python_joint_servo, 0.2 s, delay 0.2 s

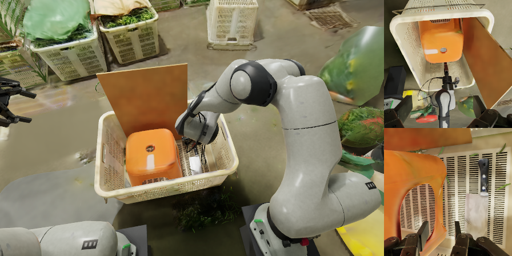R joints 6 54 20 -121 42 178 -26, 466 -53 206, 1 31 -95, 2 -95 -31, 40. L joints -1 -8 39 -120 -31 92 -45, 423 453 716, 11 -65 -75, 99 2 13, 87. Camera -48 19 1205, 54 -9 -84, -17 -99 0
right.servo_j([0.105, 0.949, 0.349, -2.110, 0.731, 3.111, -0.448])
right.gripper.move(0.040)
left.servo_j([-0.017, -0.143, 0.672, -2.101, -0.547, 1.610, -0.780])
left.gripper.move(0.087)

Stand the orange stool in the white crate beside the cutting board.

right.servo_j([0.097, 0.494, 0.278, -2.358, 0.688, 2.858, -0.344])
left.gripper.move(0.088)
